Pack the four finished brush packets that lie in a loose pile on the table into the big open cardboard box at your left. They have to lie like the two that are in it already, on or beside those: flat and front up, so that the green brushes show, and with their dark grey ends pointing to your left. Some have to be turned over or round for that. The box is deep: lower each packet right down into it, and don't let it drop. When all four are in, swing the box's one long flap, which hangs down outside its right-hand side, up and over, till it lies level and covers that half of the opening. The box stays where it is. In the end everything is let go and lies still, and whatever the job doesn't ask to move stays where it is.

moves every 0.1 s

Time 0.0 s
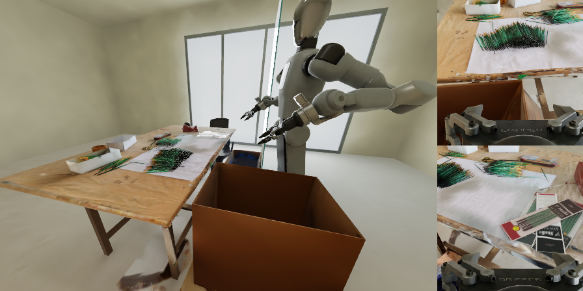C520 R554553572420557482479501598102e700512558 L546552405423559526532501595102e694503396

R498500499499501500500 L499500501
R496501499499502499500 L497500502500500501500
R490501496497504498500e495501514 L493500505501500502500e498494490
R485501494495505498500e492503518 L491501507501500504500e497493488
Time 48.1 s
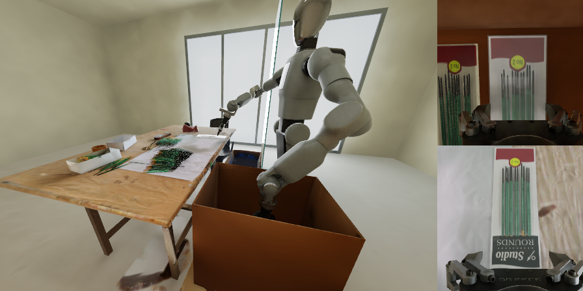C520 R500590571458590509521500598095e599490617 L558668376500600499596500471080e611520364

R501521500 L501512499
R501514500 L501509500
R500507500 L500505500
R501505499 L500503501
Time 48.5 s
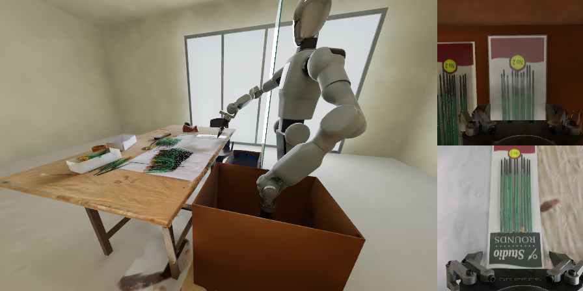C520 R500594572458590510521499598095e598492616 L558671376500600499596500471080e611522366

R501503499 L500502501
R502503499
R502503499 L501500502
R502503499 L500500502
R502503499 L500500502
R502503499
R502503499
R502503499
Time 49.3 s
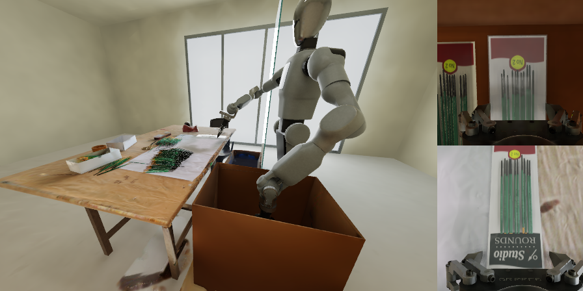C520 R500594571457590510521499598095e598492616 L558671376500600499596500471080e610522367

R502501499500500499476 L500500501500500500516
R502498499500500499476 L500500501500500500516
R503499498500500499482 L500500500500500500513
R504502497500500499492
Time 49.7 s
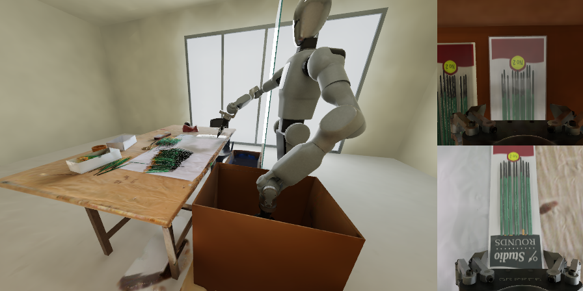C520 R499593572458590510522499598080e598491616 L558671376500600499596500471094e610522367

R503502498500500499492
R502502498500500500492
R502502498
R503502498
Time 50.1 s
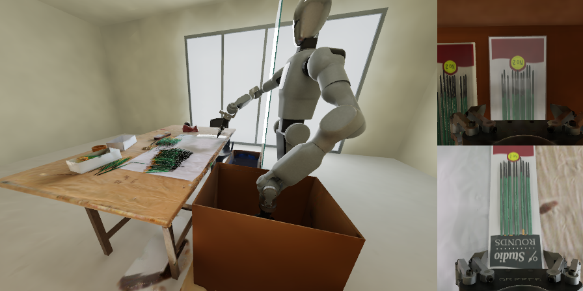C520 R499593572457590511522499598080e598492616 L558671376500600499596500471094e611522366

R503502498
R502502498
R502502499
R502502499
R502500499 L498495501
R502498499 L495489501501500501500
R502494499 L488475504503499503500
R500489501500500500486 L483464506503500504500
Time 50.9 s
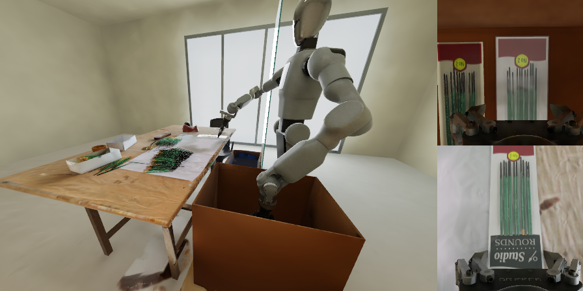C520 R501593571458590510522499598080e598491616 L556666376498600501596502471094e611519364

R497482502 L475450510504501506507
R494477502 L472442515505500507507
R492473497501499503490 L469436513505500507506
R491472494501499505490 L469435516506501507500
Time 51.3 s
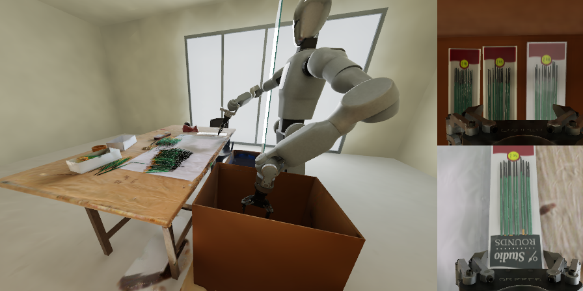C520 R501586570458590510521498598080e599489617 L543640379488599507595513473101e614503353

R489473487502498507490 L469435514505501508500e508465482
R488474484503497509490 L471436514505501508500e507466485
R486476475503496511490 L471435515505501507500
R485479471504496512490 L469434513505501507500
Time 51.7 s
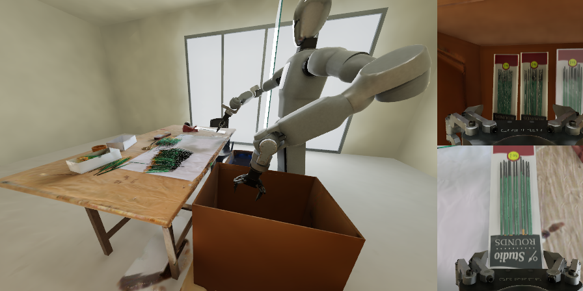C520 R497578564448584512518497598080e598489617 L532617383479597513593524473101e616490347

R485484464505494514490 L470435513505501508500
R484487461505493515490 L471436512505501508500
R485490458505493515490 L472437513505501507500
R484489459506494516490 L471437513505500507500
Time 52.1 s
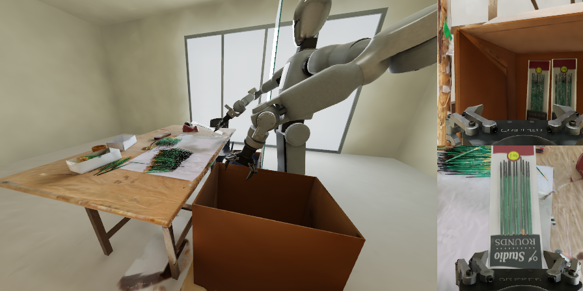C520 R490572549430570513510491599080e592495612 L520590387469593520590535476101e615473343

R485490458506494516490e486528478 L472441518509496508500
R484490458506494516490e488530476 L474447523512493508500
R484491460505494516490 L480458528515489507500
R483490461505494516490 L481463533519486508500
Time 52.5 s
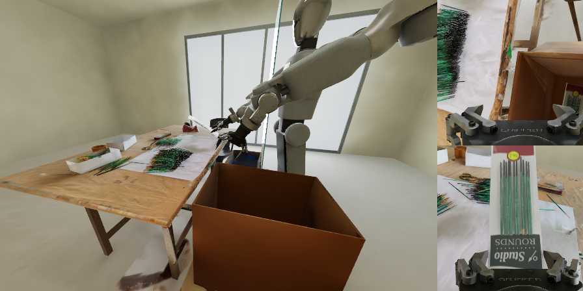C520 R483567529412547511503483598080e586507601 L507566398453582533587550499101e615458343

R484491462506495516490 L485470537522483507500e497476502
R483490461506494516490e490526471 L487472539524482506500e498486502
R483491461506494516490e494526470 L488474541524482506500
R482492464506495516490 L487473541524481507500
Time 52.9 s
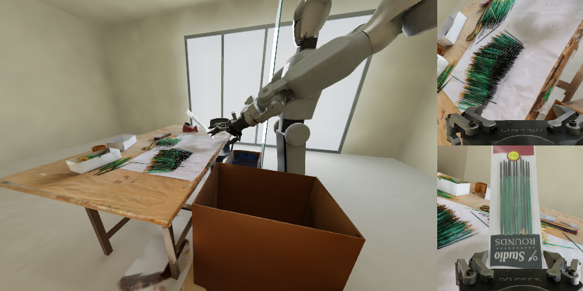C520 R477563512403524505498474597080e581516589 L500553413434562543575552541101e614455343

R482491463506495516490 L487476544524481505500
R482490464506495516490 L486479546525481503500
R483490465506495516490e495519468 L483481549526481502500
R483490467506495515490e498519468 L481483549526481502500
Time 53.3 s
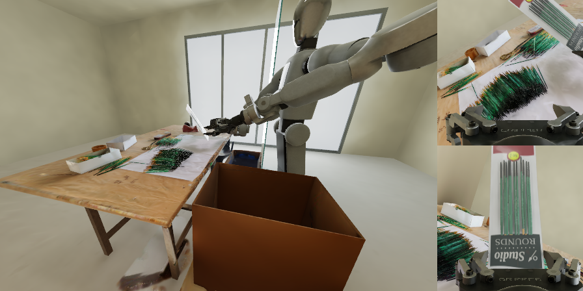C520 R471559497400503498497466594080e577522578 L493546429420545540557536574101e615472343

R485495474505497512490 L479484550526481501500
R485493478504497511490 L478486550526481499500
R488493483503498509490 L477486550526482499500e492599554
R489492487503498508490e499506483 L478488550527482499500e491592568
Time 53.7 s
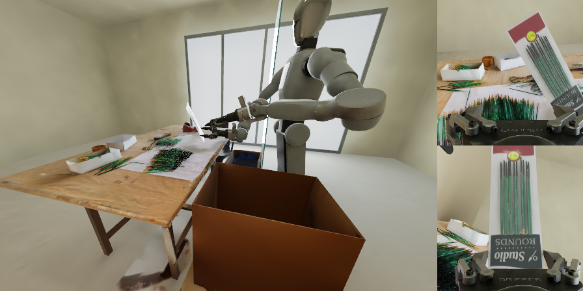C520 R467558485401487491497459591080e575526567 L483540452409531528529498596101e612516362

R492492491502499506490e502506489 L477489545526480499500
R494497498501500503490 L477490546525481499500
R496496499 L481492540521485499500
R496496501 L484495531517488499500
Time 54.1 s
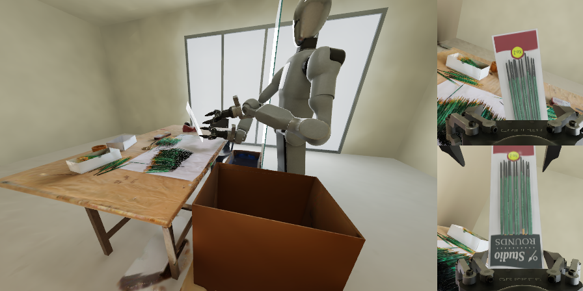C520 R466557484402484490498458591080e575528564 L475536468404525515506468595101e606539390

R497495501 L489498519511491499500
R498495501 L493500513507495499500e497510529
R498495501 L496500505503497500500
R498495501
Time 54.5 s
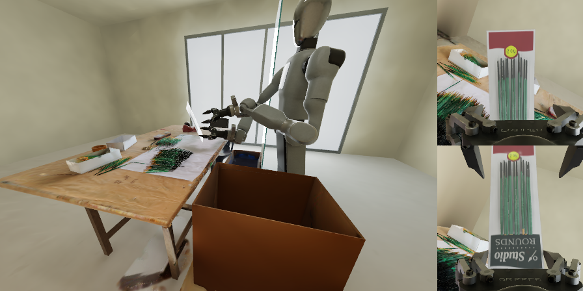C520 R466557483402484490498457590080e575528564 L472535474403524509497457590101e604544403

R498495501
R498497501
R499498501
hold
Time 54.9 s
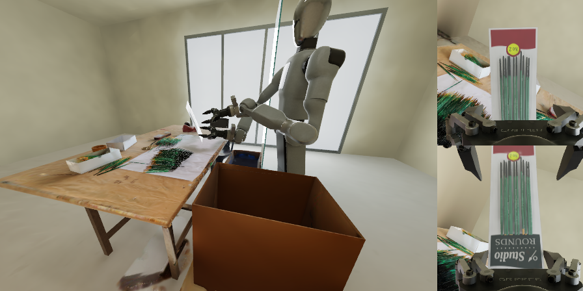C520 R465556484402483490498458591080e575527564 L472535474403525508497457590101e604544404

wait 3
L497501500
L494501500
L485502500
L479504500
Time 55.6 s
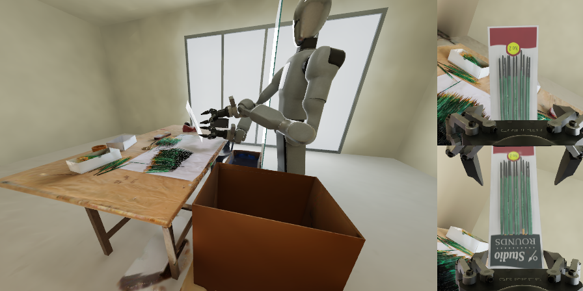C520 R465556484402483490498458591080e575527564 L468536474403524509497457590101e602544405

L476506498
L476507499
L482505499
L489503499501499500500
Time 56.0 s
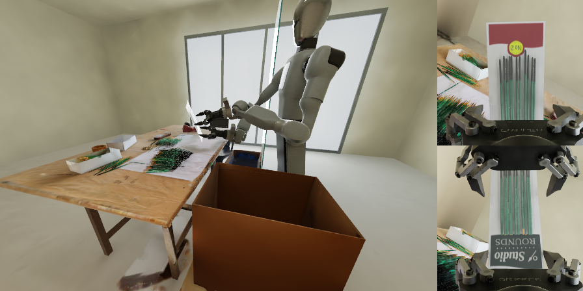C520 R465556484402483490498458591080e575527564 L460538474403524508497458590101e597543406

L495501499501500501464e494497496
L498500500500500500464e495497494
L499500500500500500473
L499499501500500500485
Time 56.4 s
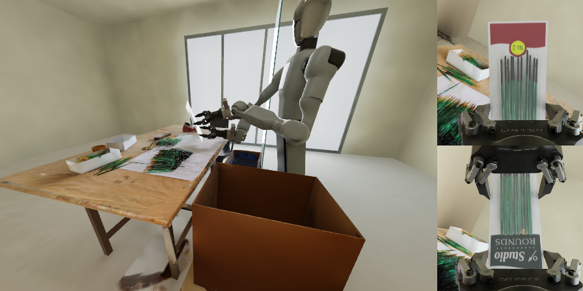C520 R465556484402483490498458591080e575527564 L459538474403524508497457590081e596543406

L500499500500500500485
L500499500500500500485
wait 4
R500501499500500500522
R500501500500500500522
R504504502500500500518
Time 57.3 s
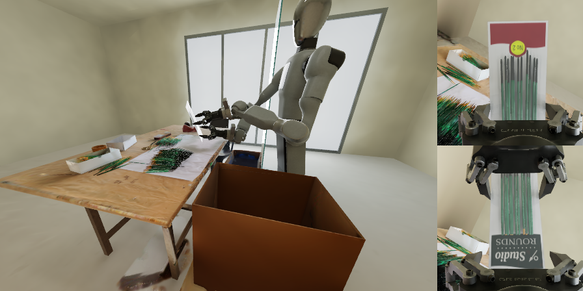C520 R465556484402483490498458591096e575527564 L459538474403524508497457590081e596542406

R508508504500500500505
R518516507499500498500 L500496497
R525521508 L499492493e496495490
R533524504496497494500e526512517 L501488484498503500490e498492478
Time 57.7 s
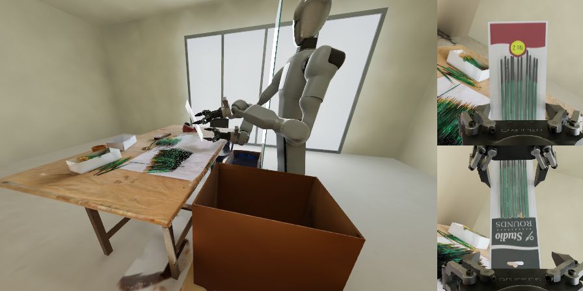C520 R473562486402485490497459591101e579529567 L459536472403525509498457590081e595541402

R537524500494494489500e529510523 L504486479495506500490
R537515492490492484500 L510489472491510500490
R536507483487491480500 L516491469487514500490
R536498476485489478500 L521500466483518500490
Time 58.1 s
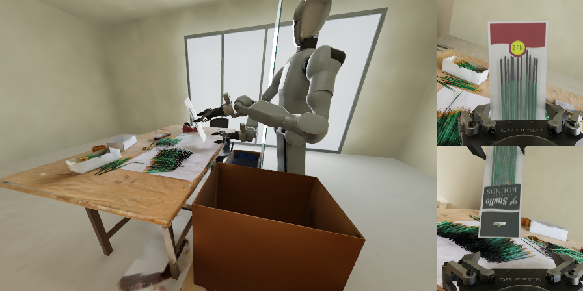C520 R488570481403508478477477594101e588530578 L464533461406528522514472595081e599531382

R536497474484488477500 L525506469481521500490
R534494474484488478500e519496522 L527513467479522499490
R534494474484488478500e519498519 L528513468479522499490
R534496477484490477500 L527514466479522499490
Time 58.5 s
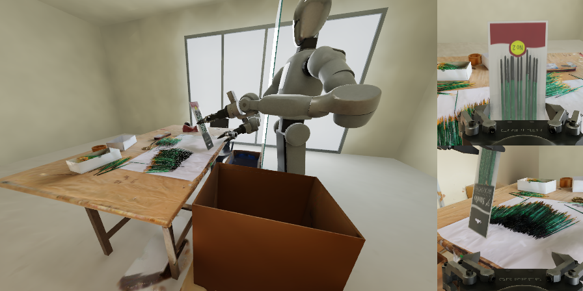C520 R503571470416533457458510590101e594528587 L476538448418538543546500589081e606507357

R533496476485489478500 L527515466479522499490
R533495475485488478500 L525516463478522499490
R532496477485489478500 L526518464478522498490
R530495477485489478500e510501505 L523518461478520498490
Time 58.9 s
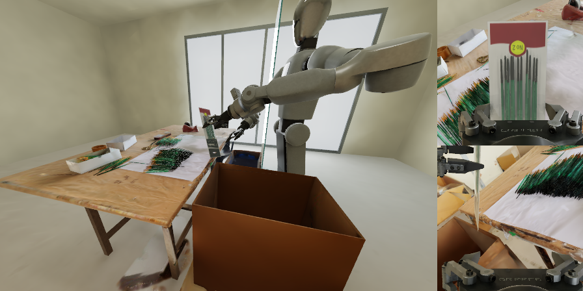C520 R518571459440546435453545576101e596526592 L488545434436555553574524563081e610483346

R531497477485489478500e510504501 L522519459478519497490
R529505479484493478500 L520522456477518496490
R528515480485495479500 L518523454475517496490
R527529481484500480500 L519524453475517495490
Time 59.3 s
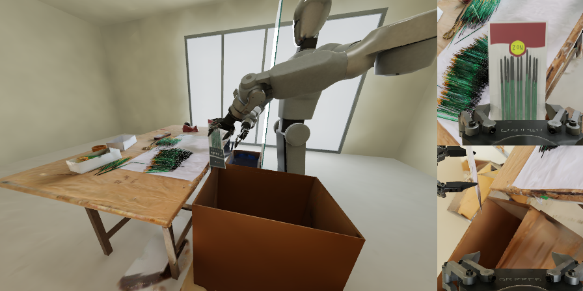C520 R531574449462544418465575556101e601529590 L498554416455577545589536528081e611475344

R525537482483504481500 L519524453475516495490
R526551483484507482500e535528476 L518525453475516495490
R524556484484510482500e539531469 L519525455476516495490
R522559485485509483500 L518529460479514495490
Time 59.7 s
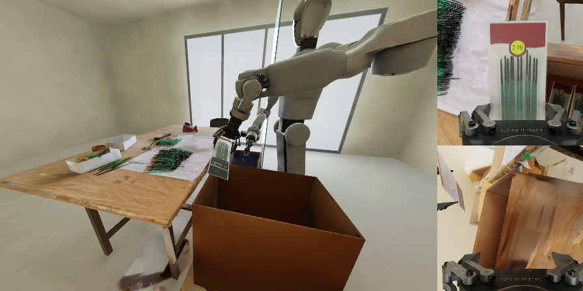C520 R542592440463531412491593536101e613539580 L506565396469593522594533492081e609476344

R517558486487508486500 L519534465481513495490
R510556488490507489500 L519544474485510495490
R509555488492505491500e512518457 L518550480489507494490e497524505
R504547491494503494500e505513461 L520560487494504493490e498531507
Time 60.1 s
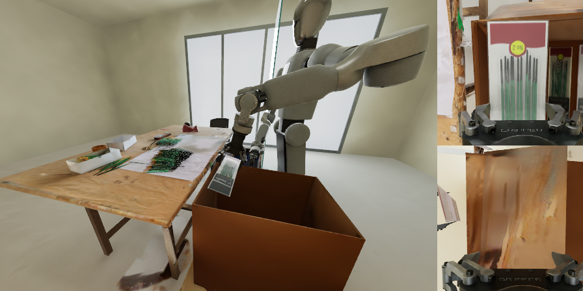C520 R547612434460522411506598521101e618546565 L513584386478597506594523473080e607483346

R501540494496502496500 L517563491498501494490
R498527498498501498500 L517566491498500495490
R499517499499501499500 L517568491498499495490
R499507500 L519568491498499494490
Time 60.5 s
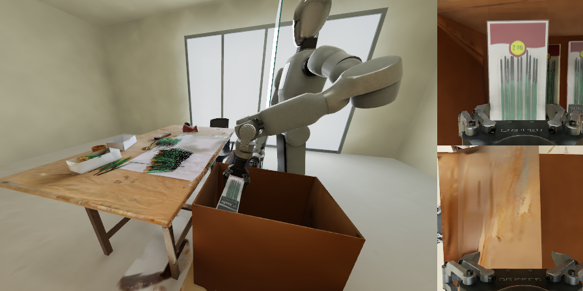C520 R547621433459520411509598517101e617549556 L520610384485599504595516472080e605496351

R499502500 L518568490498500494490
L518568490498500494490e497541522
L519568489498499494490e496542526
L518566490498499494490
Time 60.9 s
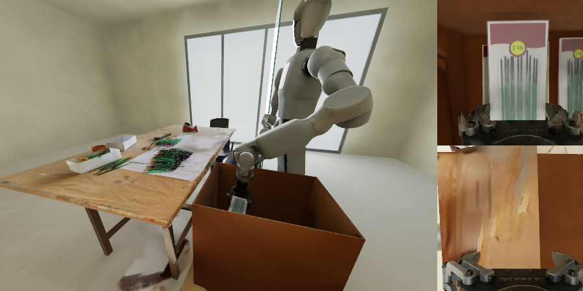C520 R547622433459520411509598517101e617549556 L526638382493600502595508470081e603512360

L517564488497499494490
Re493499502 L515554490498499495490
Re493498502 L513544489498499496490
L508529489498499497490
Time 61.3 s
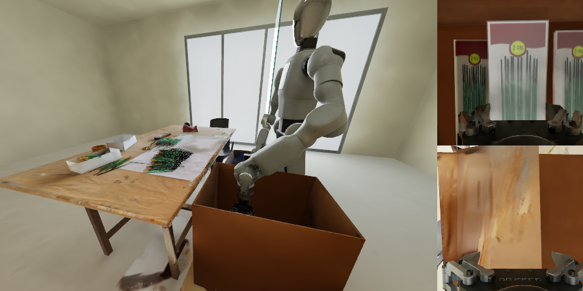C520 R547621432459519411509598517101e615548556 L531657381498600500596502470081e599522370

L506518493
L502508494
L502503497
hold
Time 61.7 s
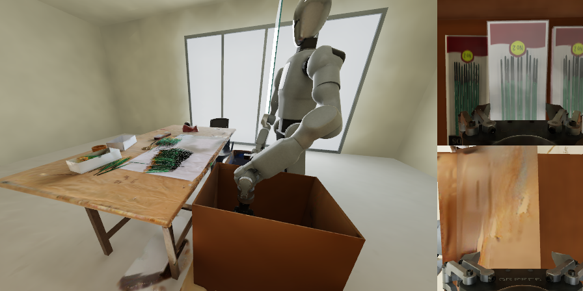C520 R547622433459520411509598517101e615548556 L532661379500600500596500471081e598524372

hold
hold
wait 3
R499501496 L501505500
R498501493 L501509500
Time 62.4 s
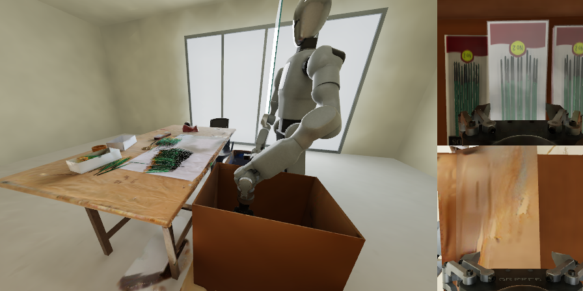C520 R546622432459520411509598517101e615548555 L532663379499600500596500471081e597525373

R497502484 L501516500
R495503478 L500520498
R495502475 L502518498
R495503476 L503514495
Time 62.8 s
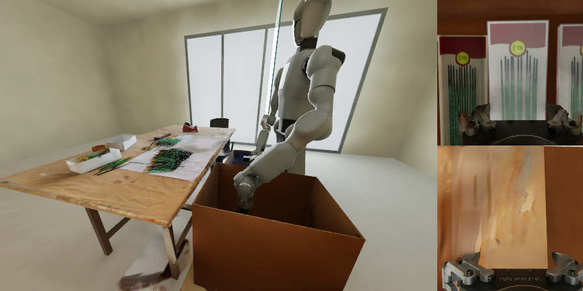C520 R544623424459519411509598517101e612549548 L532670380499600500596501471081e594528379

R496503483 L501508496
R498503489 L501505497
R499503495 L500502498
R501501497
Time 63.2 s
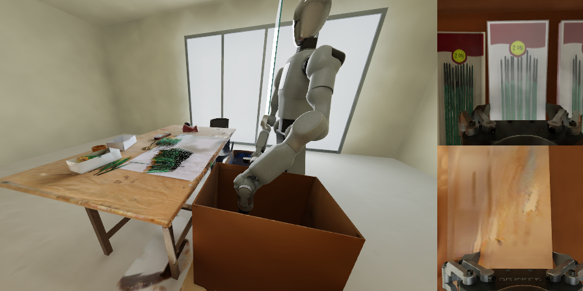C520 R543623420459519411509598517101e611549543 L532671379500600500596500471081e593529381

hold
hold
L501500500500500500515
L501500500500500500515
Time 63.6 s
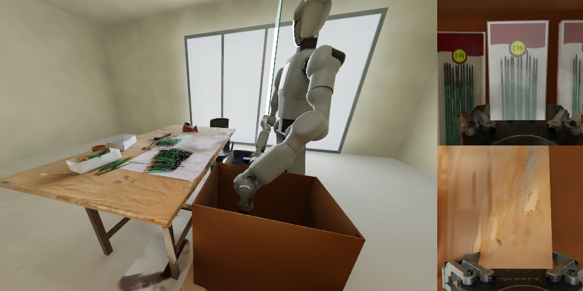C520 R543623420459519411509598517101e611549543 L532671379500600500596500471086e593529380

L501500500500500500512
hold
hold
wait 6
R500496500 L500496500
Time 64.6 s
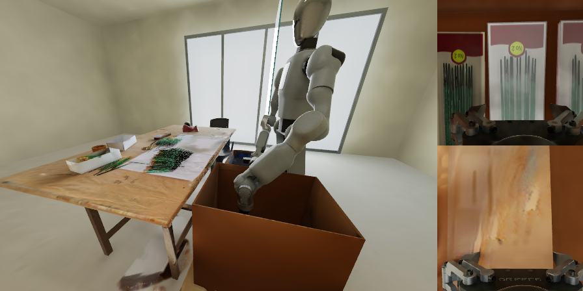C520 R544623419459520411509598517101e611549543 L532671379500600499596500471094e594528380

R499492500 L500492500
R500491506 L500483500
R501490510 L501476502
R502485517 L501465503
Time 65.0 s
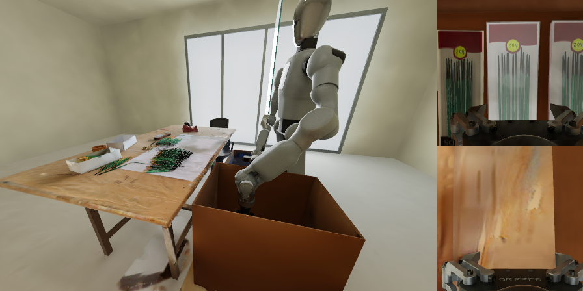C520 R544621422460520411509598518101e612549547 L533665377500600499596500472094e597525374

R503480522 L501457506
R504472526 L500449506
R504466528 L501445507
R504456526 L501443506501502501508
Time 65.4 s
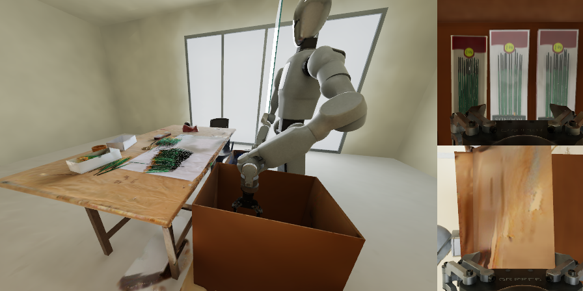C520 R547611433459521411510598519101e618546564 L535642376500600499596499472095e604512360

R503449523 L501443506501502501508
R501440515 L502444506501501500506e514471480
R499434509 L503444505e513471482
R495431500497499501500e510492518 L502444505
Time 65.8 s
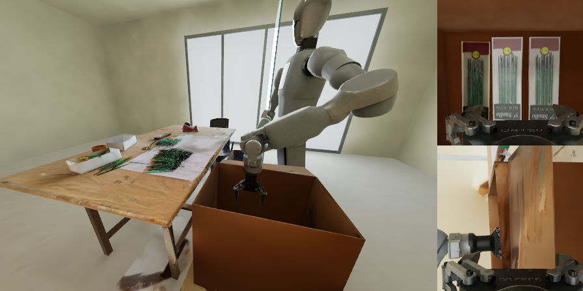C520 R548590439460521411510598519102e621542578 L537619376501600499596499472101e609499351

R492434495e506496509 L502443503
R488439486498498501500 L503444503
R487444479499496501500 L504444503
R482450471498496502500 L510449503503501500500
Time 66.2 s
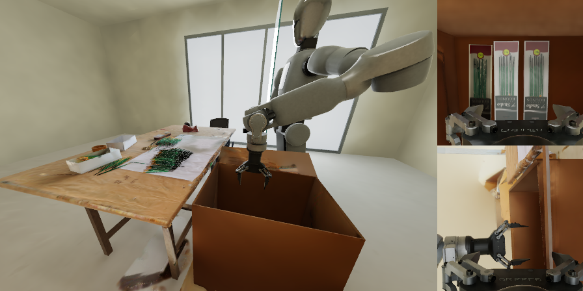C520 R544568433463521409509598519102e619542577 L539596377501600500596500472101e612480345

R481455465498496502500e481511470 L515453503505500499500
R481468461499497501500e480512462 L524460502507500498500
R480474459498497501500 L530465504510500497500
R480487458499497500500 L537475503511500495500
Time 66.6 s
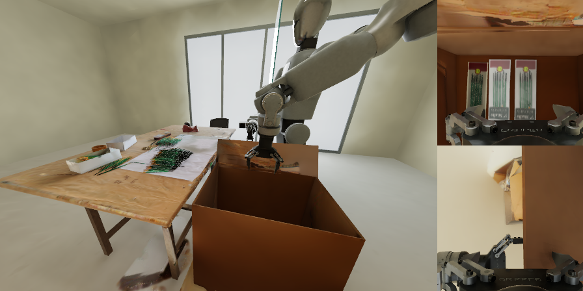C520 R537556416468519407507598518102e610545563 L549579378504599514596500473101e615453343

R481495458500497500500 L539482503512499495500
R484503462500497500500 L536488502511499495500e497451512
R485509466500497500500 L530491500509499496500e497465510
R487514471 L520495499506499497500
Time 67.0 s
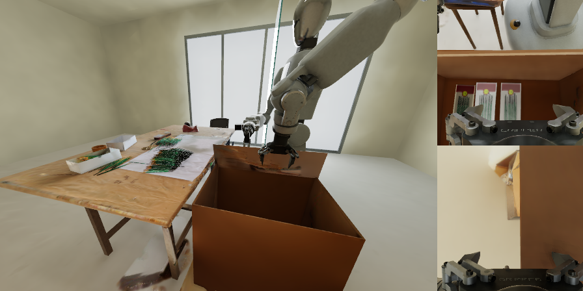C520 R532556402472518406506598517102e601546550 L562574380509596528597498474101e615435347

R488515475501498500500e475492480 L512497499503499498500
R491515481e475491487 L503500498
R490514486501498500500 L499503496
R494512490 L497508492
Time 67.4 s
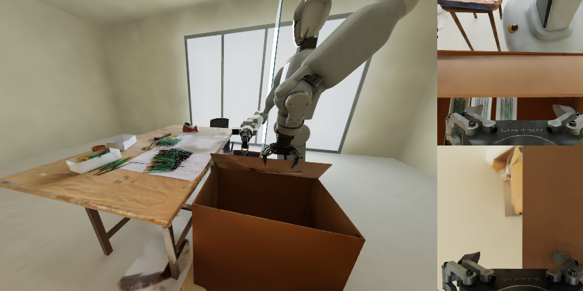C520 R528562393474519405506598518102e592543543 L564575378511595531597497475101e615435347

R495508493 L497511488
R498504499 L496517484
R500500504e488494509 L495522481
R500497512e488493518 L495528481
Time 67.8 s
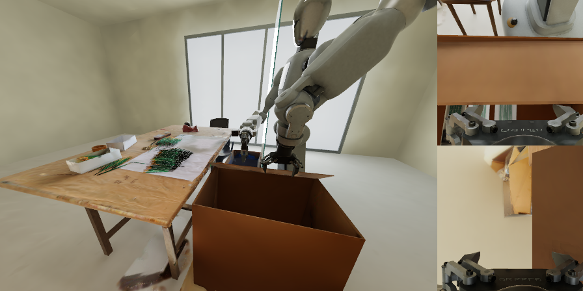C520 R527563393475519405507598518102e590542544 L563582372511595531597497474101e614443345

R500496518502500501500 L495531481
R501494525 L496533484
R501490529502500500500 L496534486
R501491532 L497533490
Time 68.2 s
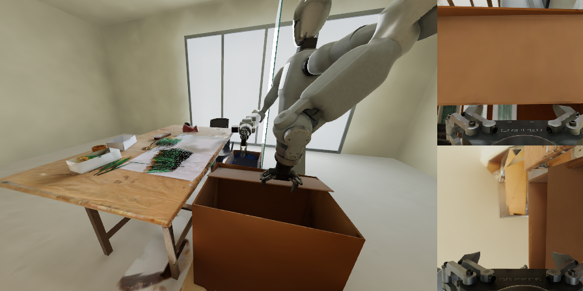C520 R528562402474522406506597522102e590541553 L562595367511595531597497474101e614456343

R502488532501500499500 L498531492
R502492527e500493527 L498521492
R501492521501500500500e499493522 L497512490
R500495514 L495500490
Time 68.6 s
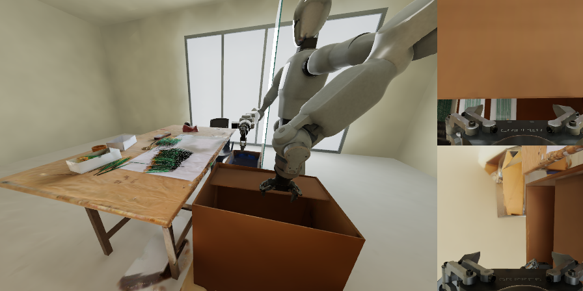C520 R529559413475525406507597523102e591538563 L562604364511595531597497475101e615465343

R499496509 L496491492
R499498505 L494475487
R499498503 L493464483
R499499501 L491455479
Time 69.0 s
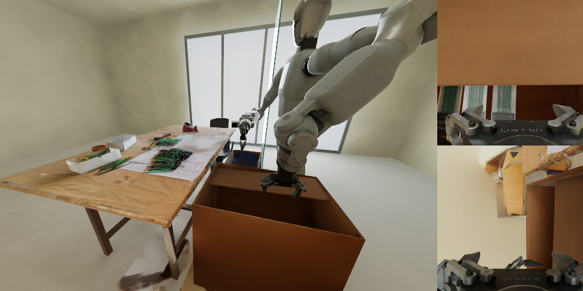C520 R529558415475525406507597524102e591538565 L560593358511595531597497475101e614456343

R498499501 L492451480
R498500501e494496503 L493454481e494457508
R498500501e493495504 L494459484e494462509
R499501502 L497472490
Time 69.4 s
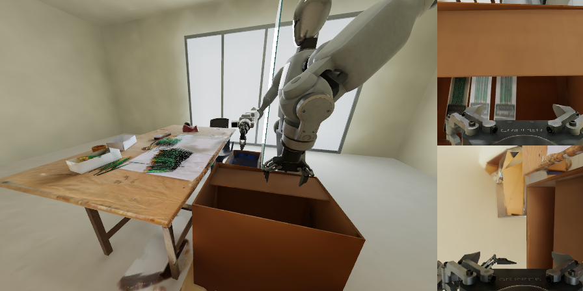C520 R529558415475525406507597524102e590537566 L557574351511595531597497475101e612441346

L498482492
L500492497
L499498498
hold
